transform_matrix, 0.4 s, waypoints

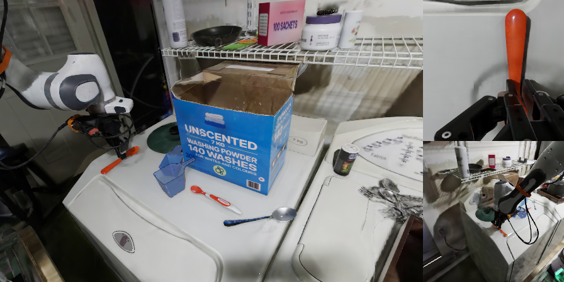R 433 165 21, 0 0 -100, -2 100 0, 10. Camera 189 -485 453, 63 55 -55, 62 -78 -8
matrix: -1.000 -0.020 0.004 0.433 -0.020 1.000 0.002 0.165 -0.004 0.002 -1.000 0.021; gripper: 0.010

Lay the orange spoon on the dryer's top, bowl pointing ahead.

matrix: -1.000 -0.020 -0.007 0.432 -0.020 1.000 0.003 0.163 0.007 0.003 -1.000 0.021; gripper: 0.034
